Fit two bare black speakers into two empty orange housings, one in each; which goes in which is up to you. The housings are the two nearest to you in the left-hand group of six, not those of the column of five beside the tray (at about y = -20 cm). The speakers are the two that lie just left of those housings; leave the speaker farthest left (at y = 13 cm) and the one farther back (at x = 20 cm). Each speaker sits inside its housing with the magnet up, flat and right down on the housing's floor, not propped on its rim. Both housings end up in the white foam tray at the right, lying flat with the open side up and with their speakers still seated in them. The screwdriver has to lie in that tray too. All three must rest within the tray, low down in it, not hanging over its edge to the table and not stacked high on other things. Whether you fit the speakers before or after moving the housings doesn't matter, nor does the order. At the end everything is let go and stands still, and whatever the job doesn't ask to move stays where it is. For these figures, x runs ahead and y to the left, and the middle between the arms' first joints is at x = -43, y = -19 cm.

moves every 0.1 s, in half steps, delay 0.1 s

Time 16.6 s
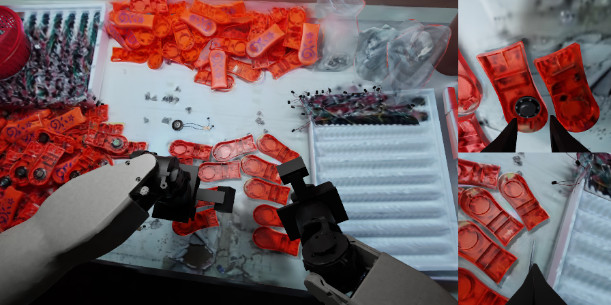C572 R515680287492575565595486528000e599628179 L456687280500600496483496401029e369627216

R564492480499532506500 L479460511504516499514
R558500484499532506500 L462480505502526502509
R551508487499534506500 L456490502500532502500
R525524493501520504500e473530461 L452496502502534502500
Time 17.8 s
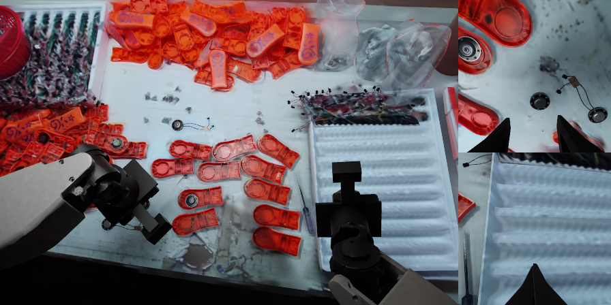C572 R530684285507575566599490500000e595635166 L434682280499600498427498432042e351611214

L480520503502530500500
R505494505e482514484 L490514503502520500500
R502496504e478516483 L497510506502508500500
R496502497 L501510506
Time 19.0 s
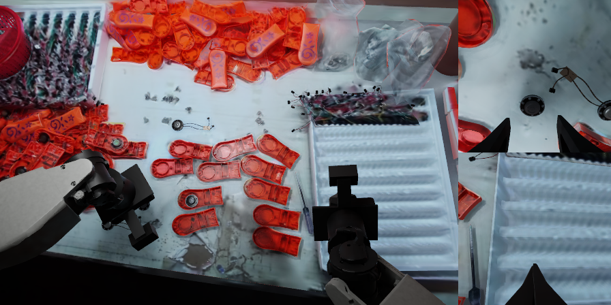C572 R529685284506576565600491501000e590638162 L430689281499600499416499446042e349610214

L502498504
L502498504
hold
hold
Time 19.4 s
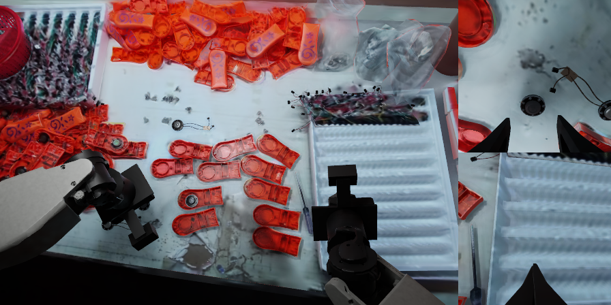C572 R529685284506576565600491501000e590639162 L430689281499600500416499446042e349610214

hold
R496480501
R492460503
R463464513492494497507
R436482522485488492507
R437488526489488493507e446524549
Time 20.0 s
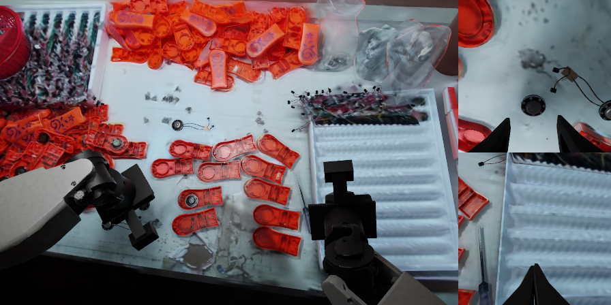C572 R526680284507578562599488504002e587640164 L431689281499600500416499446042e349610214

R435490529489488495506 L500510500
R435500525485488492505 L500520502
R450506521487492494500 L500518500
R458512518494494499500 L500518500
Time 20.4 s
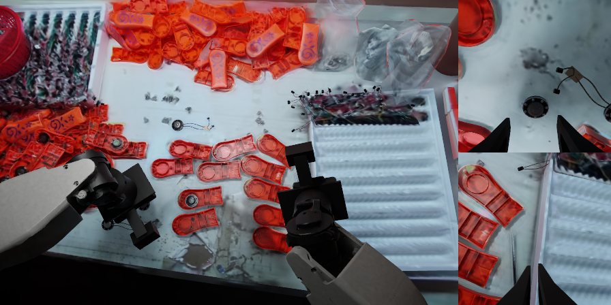C572 R514681289507584554598483514007e577644173 L431691282500600500416500446042e350611214

R475528513496496497500 L500522498
R502546512 L498522498
R509548507 L498520496
R506536501 L500512498
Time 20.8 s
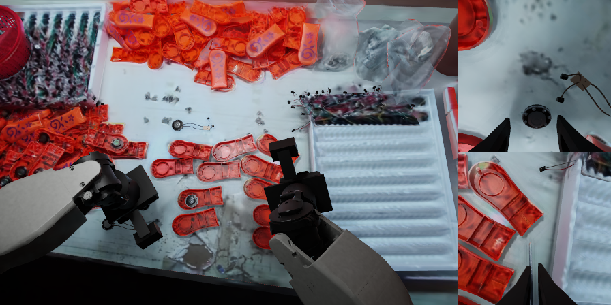C572 R510687291507585552597482517007e573645178 L431694282500600500416500446042e351612214

R508522501 L500508498
R511508505e520488514 L500506498498500500495
R509502505e518488514 L498504498498500500495
R509498505 L498504498500500500490
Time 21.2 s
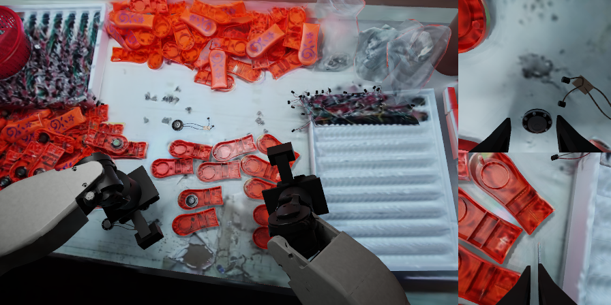C572 R509691290505585552597483518007e574644178 L431695282499600500416499447039e351612214

R509498505 L498504498500500500490
R506500501 L500504498500500500490
R506500501 L500504498500498500490
L500504498500498500490
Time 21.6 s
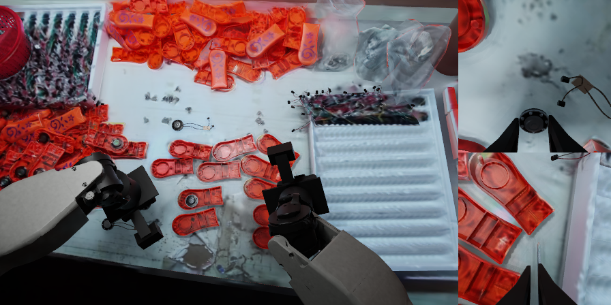C572 R509691290506585552597483518007e575644179 L431695282499600500415500447025e351612214

L500502498500500500490
L498502498500500500495
L500502498500500500495
L500478498500500500495
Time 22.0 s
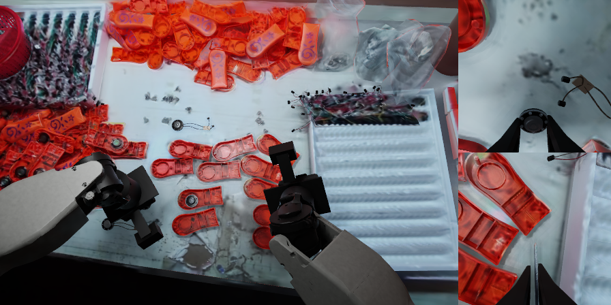C572 R510691291506585552597482518007e576644179 L431695282499600500415500447024e351612214

L500452498500500500505
L502438498500496500500
Re514490514 L506434501
Re518486516 L518454498502480500500
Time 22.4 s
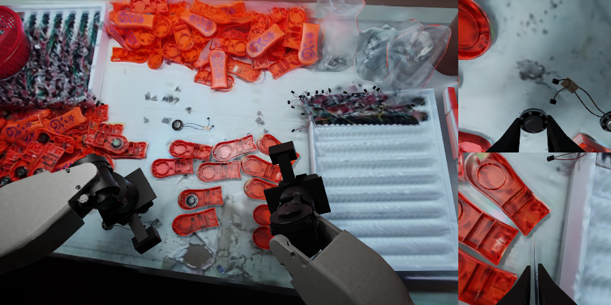C572 R510691291506585552597482517007e576643180 L431690279500600499416499446024e350611213

R502498504 L531470492502468500500
L540484483500464500500
R498502496 L550488477498464500500
R498502496e516488516 L549492474498464498500
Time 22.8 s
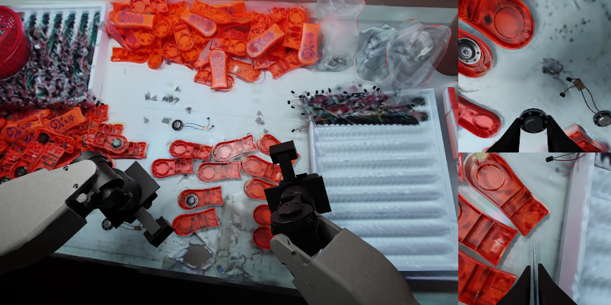C572 R510690291506585552597482517007e578642181 L436684279499600501431500428024e351612214

Re518484518 L547490476498464498500
R502498504 L546488478498464498500
R505496505 L546486480500464500500
L546488480500464500500
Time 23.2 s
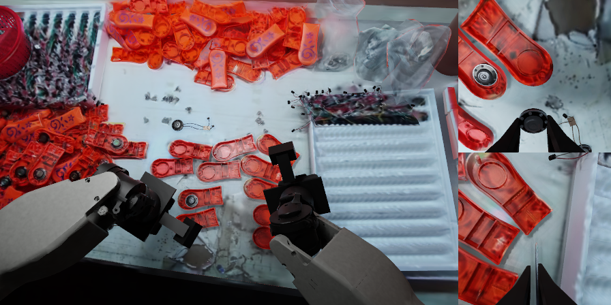C572 R510691291506585552597483518007e580640183 L445684274499600500453499412024e356617214

R498502496e516486516 L546490478500466498500
Re518484518 L529492488500480498500
R502498504 L519502493498478498500
R504498503 L514510496498470500500
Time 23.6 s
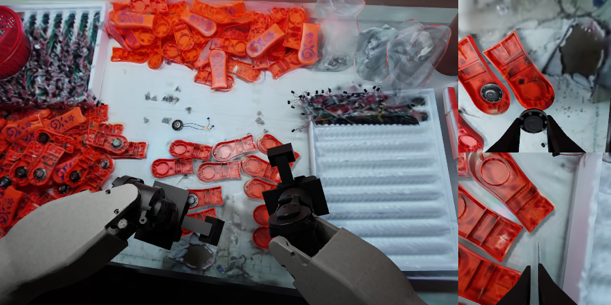C572 R510691290506585552597483518007e581639185 L452684271500600500472500404024e361622213

L509508495500478500500
R498502496 L508510497500494498500
Re516486516 L502512498
Re517484520 L500512500
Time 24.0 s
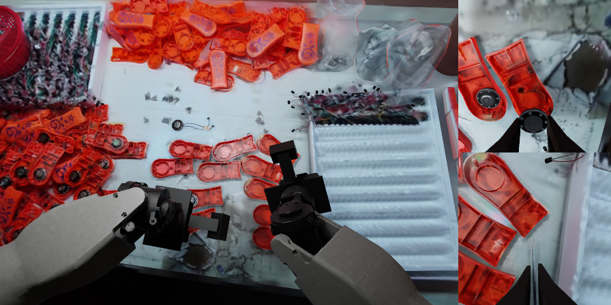C572 R510691291506585552597482517007e582639185 L454687270500600500483500401024e363625212

R504498503 L500510502
R505496505 L504508503e512518486
L502508504e514520484
R496502497 L504508498
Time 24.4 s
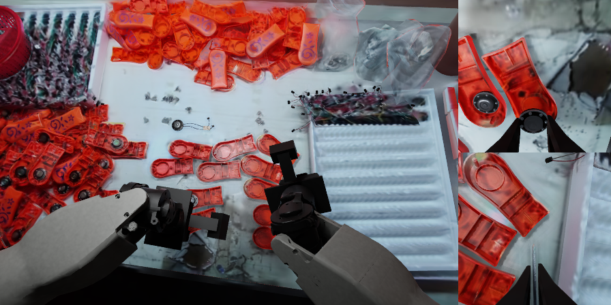C572 R510690291506585552597482517007e584637187 L453689272500600502484502401024e364626210

L503504494
hold
L502494502
L502494502
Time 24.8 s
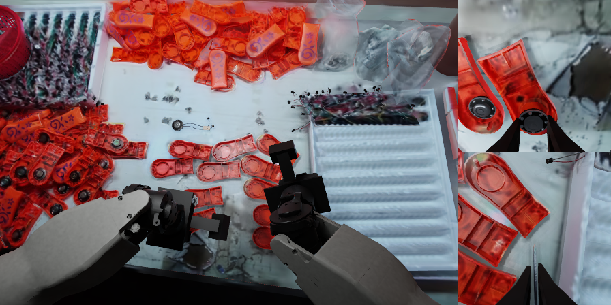C572 R510690291506585552597482517007e584637187 L453691270500600500483500401024e364628209

L502494502
L500496502
hold
hold
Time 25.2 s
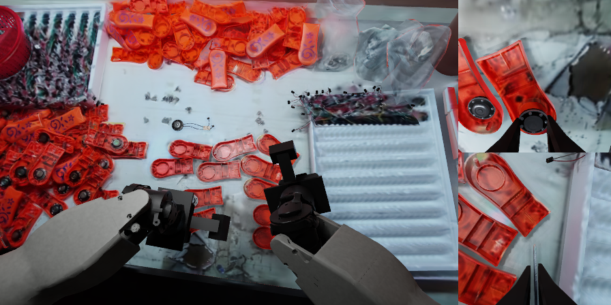C572 R510690291506585552597482517007e584637187 L453691270500600500483500401024e365628209

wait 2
R502506500
R504512499
R506518501 L500504500
R506520501 L500510500
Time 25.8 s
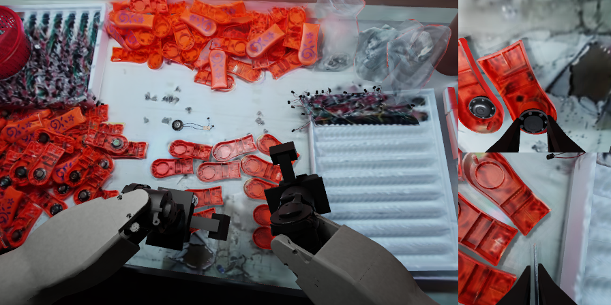C572 R510692291506585552597483517007e584637187 L453691270500600500483500401024e365628208

R506518501 L500512500e510514487
R504516501e507492509 L500512500e512516484
R502510502500500500495e505492509 L501510494500500500514
R502504504500500500495 L501508492498500500505
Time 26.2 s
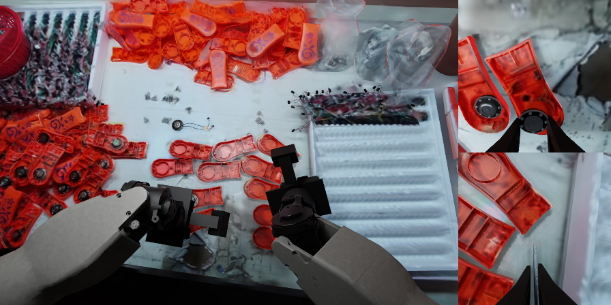C572 R511694291506585553597482517005e584636188 L453691271501600500484501401026e366629207

R504504503 L500504498
hold
hold
R502502500500500500505
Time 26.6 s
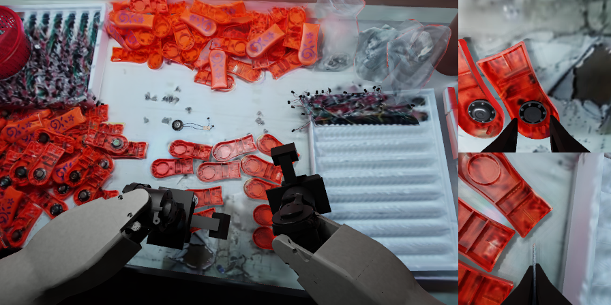C572 R511694291506585553597482517002e585635189 L453692271501600500484500401029e366630207

hold
R502490500
R502476500 L500498500
R500462500499500504500 L500488500
R496452501499500508500 L500476500
R496436501500500516500 L498458500
R496422499501498522500e543470503 L498442502e491488509
